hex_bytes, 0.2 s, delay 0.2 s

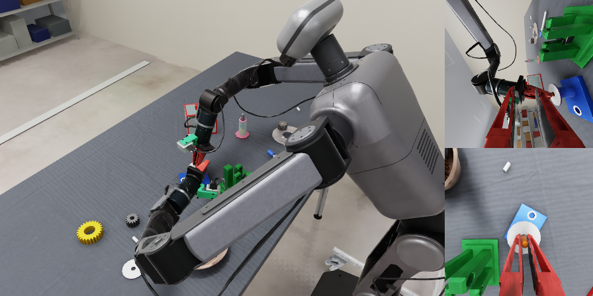R -89 815 938, -27 93 -24, -65 1 76, 11. L -55 754 839, 45 6 89, -16 99 1, 29. Camera 906, 0 63 78, 100 0 0

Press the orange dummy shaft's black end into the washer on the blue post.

7FA8078037FD7F27F7AF4800800800800800800AB3
